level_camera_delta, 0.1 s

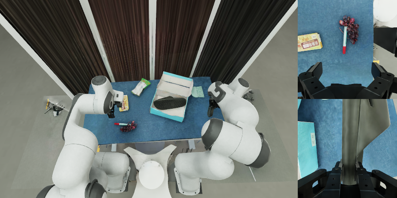R 448 1019 494, -17 98 4, 92 18 -34, 16. L -247 900 416, -1 100 -1, -1 -1 -100, 85. Camera 1213, -2 88 48, 100 2 0

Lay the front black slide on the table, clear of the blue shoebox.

R508548504502496498484
